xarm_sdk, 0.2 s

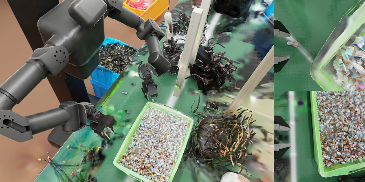R 258 -269 133, 43 0 -90, -9 -99 -5, 29. L 347 101 56, 20 -1 -98, -76 -63 -15, 41. Camera 592 -646 1133, -25 55 -79, 91 42 0
right.set_servo_cartesian([257.9, -269.2, 132.7, -176.9, -25.4, -6.5])
right.set_gripper_position(232)
left.set_servo_cartesian([346.8, 100.7, 56.4, -171.5, -7.7, -51.3])
left.set_gripper_position(330)

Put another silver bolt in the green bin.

right.set_servo_cartesian([257.9, -269.1, 132.7, -176.9, -25.5, -6.5])
right.set_gripper_position(230)
left.set_servo_cartesian([350.3, 103.1, 55.5, -170.8, -7.1, -51.6])
left.set_gripper_position(319)
